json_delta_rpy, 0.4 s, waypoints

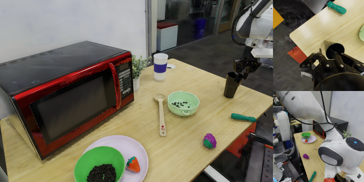R 308 -404 117, 6 6 -100, 76 64 9, 41. Camera 270 579 565, 50 -68 -54, -81 -58 -2

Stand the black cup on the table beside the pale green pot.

{"arm": {"position": {"x": -0.5, "y": 0.8, "z": -1.3}, "rotation": {"roll": 0.0, "pitch": -0.2, "yaw": 0.0}, "grip": 0.00}}
